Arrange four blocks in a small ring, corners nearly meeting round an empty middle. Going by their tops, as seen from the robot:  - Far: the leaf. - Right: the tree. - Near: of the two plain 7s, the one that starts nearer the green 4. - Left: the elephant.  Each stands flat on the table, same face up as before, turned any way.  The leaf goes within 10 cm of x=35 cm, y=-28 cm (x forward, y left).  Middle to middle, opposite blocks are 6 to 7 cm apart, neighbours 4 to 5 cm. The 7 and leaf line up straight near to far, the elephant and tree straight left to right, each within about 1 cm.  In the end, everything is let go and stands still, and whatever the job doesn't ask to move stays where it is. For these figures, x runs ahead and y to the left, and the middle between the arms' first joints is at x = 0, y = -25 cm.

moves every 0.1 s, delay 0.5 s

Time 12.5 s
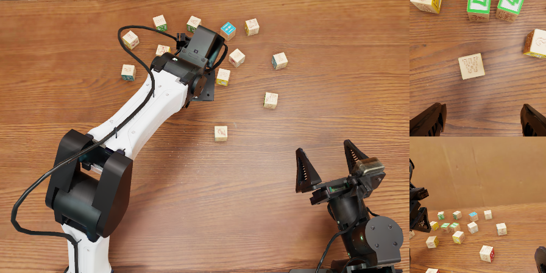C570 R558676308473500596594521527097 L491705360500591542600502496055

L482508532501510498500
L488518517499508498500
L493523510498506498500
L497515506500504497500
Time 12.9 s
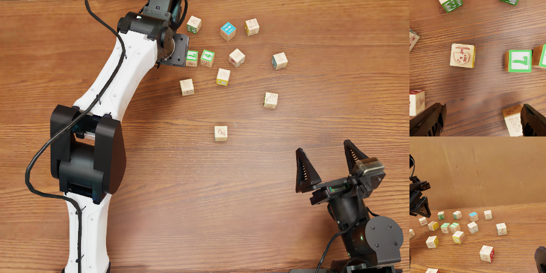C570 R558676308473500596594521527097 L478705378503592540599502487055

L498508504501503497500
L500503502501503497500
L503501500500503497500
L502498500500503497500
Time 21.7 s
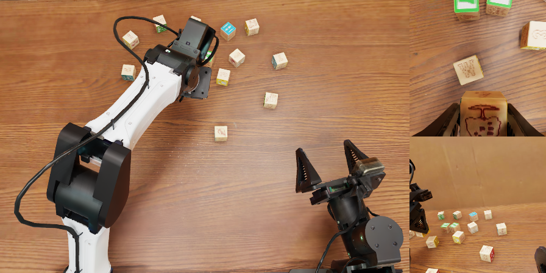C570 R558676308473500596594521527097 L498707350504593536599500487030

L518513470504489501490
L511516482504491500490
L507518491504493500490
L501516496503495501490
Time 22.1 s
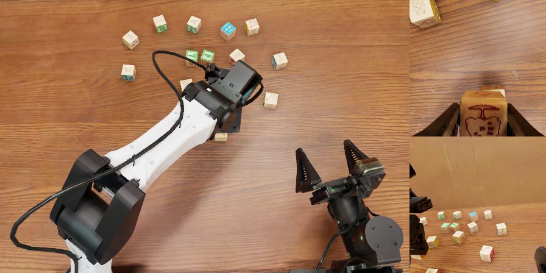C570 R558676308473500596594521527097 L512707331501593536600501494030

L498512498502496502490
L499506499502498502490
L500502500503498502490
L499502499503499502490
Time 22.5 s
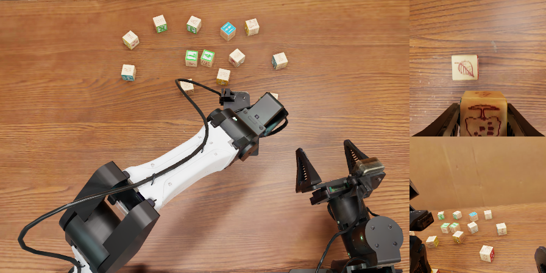C570 R558676308473500596594521527097 L518711324500592538600500501030

L499501499503499502490
L499501498502499502490
L499500498502499502490
L499500498502499502490
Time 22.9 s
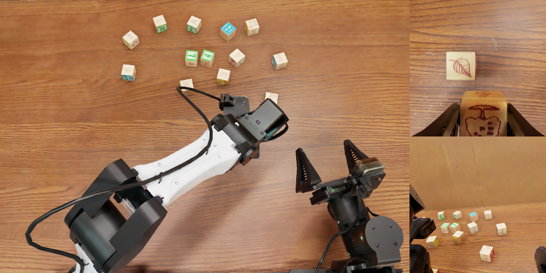C570 R558676308473500596594521527097 L518714324499592538600500503030

L499500498502499502490
L499500498502499502490
L499500498502500503490
L499500498502500503490
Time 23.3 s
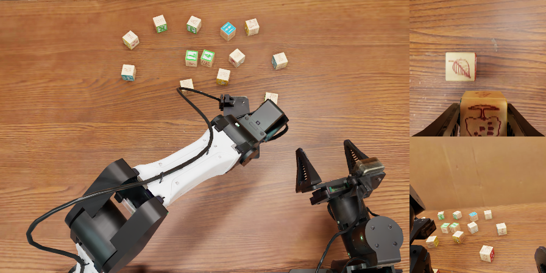C570 R558676308473500596594521527097 L518714324499592539600500504030

L499500499502500502490
L499500499502500502490
L499500498502500503490
L499500498502500503490
L499500499502500502490
L499500499502500502490
L499500499502500502490
L498500499502500502490
L498500498502500502490
hold
hold
L500498499
L500498500
L500498500
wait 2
L502507498501499501490
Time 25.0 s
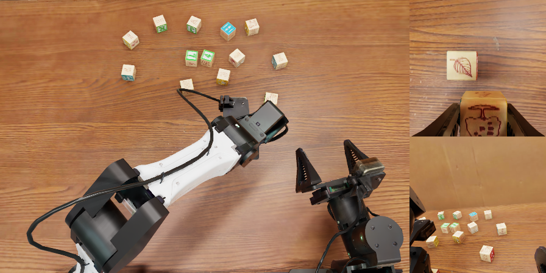C570 R558676308473500596594521527097 L518715323498592539600500504030

L503516496501499502490
L504524497
L503528499
L503523502
L502517503
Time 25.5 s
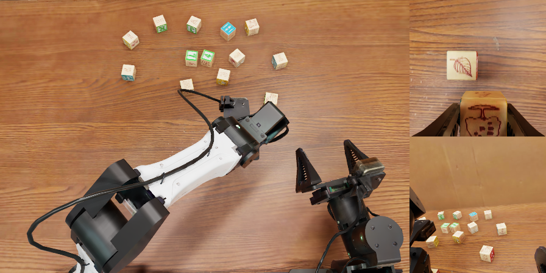C570 R558676308473500596594521527097 L518715324498592540600500503030

L502510503
L503505503501499499490
L503503503
L501503501
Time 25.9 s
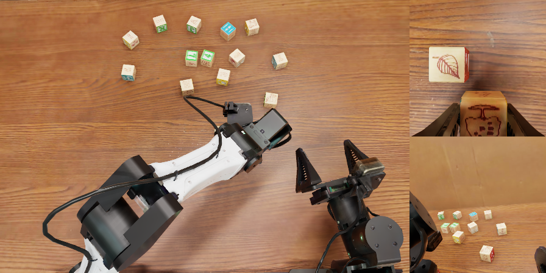C570 R558676308473500596594521527097 L520723323497592540600502503030

L499504499
L498504499
L499503499
L499503499
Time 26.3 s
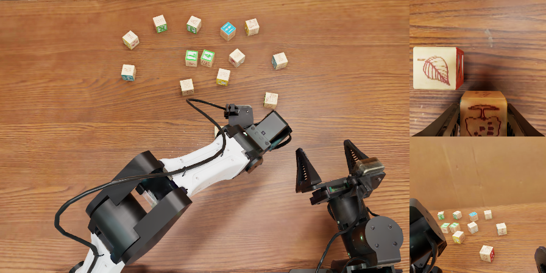C570 R558676308473500596594521527097 L522725324498591541600501504030

L499503499
L499503499
L499503499
L499503499
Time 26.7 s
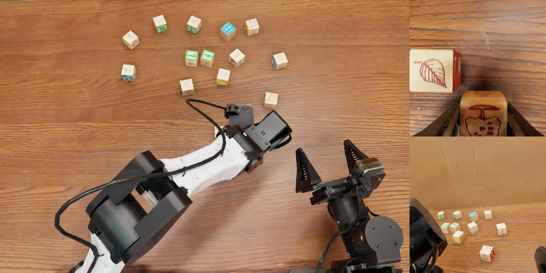C570 R558676308473500596594521527097 L522725324498591541600501504030

L499502499
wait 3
R500500500500500500460 L500500500500501501527
R500500500500500500460 L500500500500501501527
R500500500500500500480 L500500500500501501517
hold
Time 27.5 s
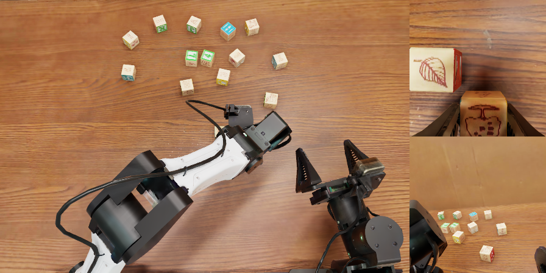C570 R558676308473500596594521527097 L521726324497591540600501505030

hold
hold
hold
L506482502502500497500
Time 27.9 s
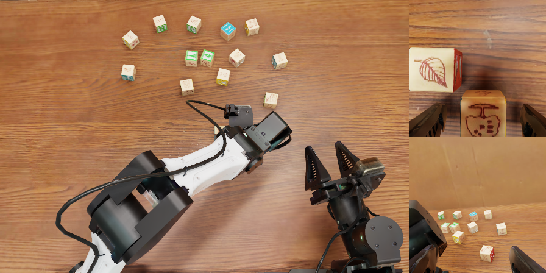C570 R558676308473500596594521527057 L521726324497591541600501505055

L511463504505500494500
L512454502505500493500
L513444501506500492500
L507434494506499492500
L503430487505498493500
L477439483504497494500
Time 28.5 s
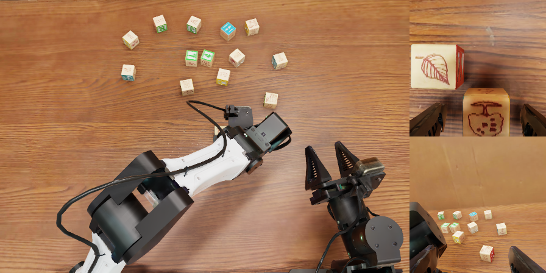C570 R558676308473500596594521527057 L520726323495592539600504504055

L455450484504496494500
R497502511495501499500 L433466486504496495500
R494504521490502498500 L423477490503497496500
R489513539480505496500 L422483493503499497500
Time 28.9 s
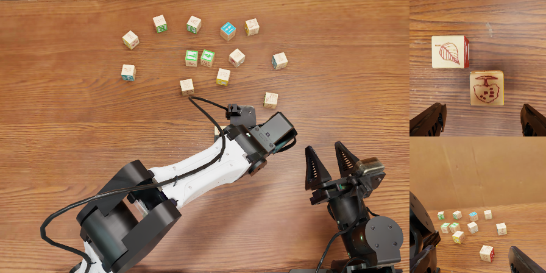C570 R558676308473500596594521527057 L520714318495592538600505502055

R489510551477509494500 L426483492503501497500
R490509556474512493500 L429484491502503497500
R493508556473514493500 L431486490501504498500
R493506554473515493500 L438488490500505499500
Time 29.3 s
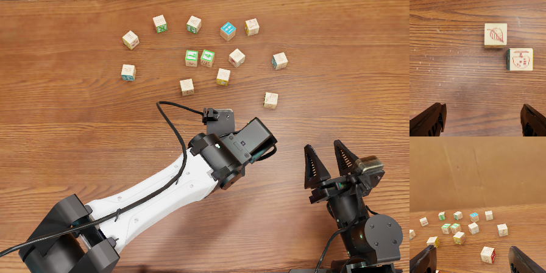C570 R556678311471505596594521527057 L502703312496591541600502506055

R492506555473515494500 L445490489500506499500
R490508553474514494500 L455492491500507498500
R490511553475514494500 L461493491500507498500
R490515547477512495500 L470495493500507498500
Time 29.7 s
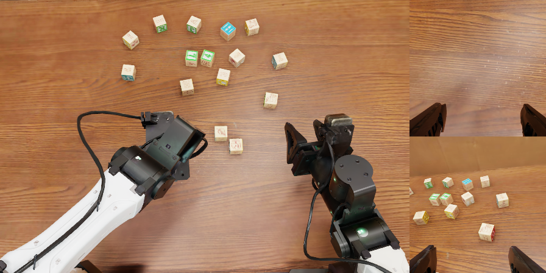C570 R550687327478542588597519515057 L475699309495590543599501510055

R490518542480512496500 L477496494500507498500
R492520532484510496500 L488500496499507498500
R493522526486509496500 L495503498498507498500
R494521520492506498500 L501503498499505497500
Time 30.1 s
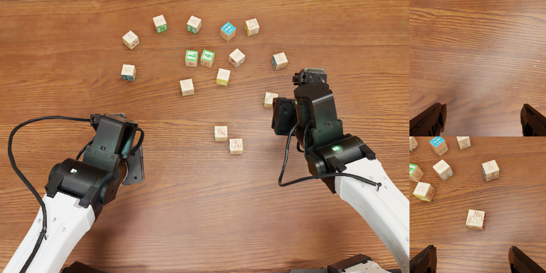C570 R546695342494575565599510498057 L456696307494590542599502511055

R495519518498505499500 L502502498499503497500
R498518507500503499500 L502500499501501497500
R500516502500502498500 L501500499501501497500
R501512499 L501500499501500497500
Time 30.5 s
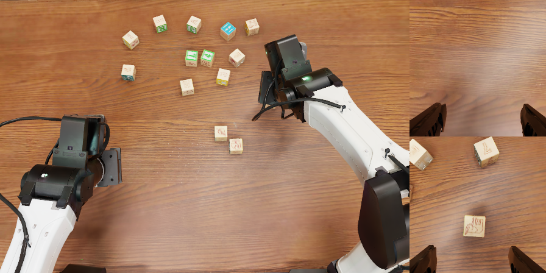C570 R544703352504590543599502488057 L450696306494591541600503506055

R502514497498502498500 L501499499501500497500
R502512498498502498500 L501499499501500496500
R502511498499502498500 L501499499501500497500
R502510498499502498500 L500499499501500497500
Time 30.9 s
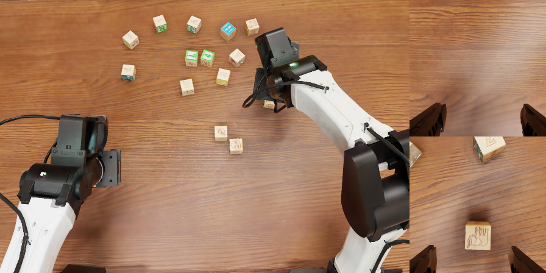C570 R542709355505591541599502485057 L450697306495592540600503504055

R502510497499502498500 L500499499501499497500
R502510497498502498500 L501499499501499497500
R502509497498501497500 L501499499501499497500
R502509498499501497500 L501499499501499497500
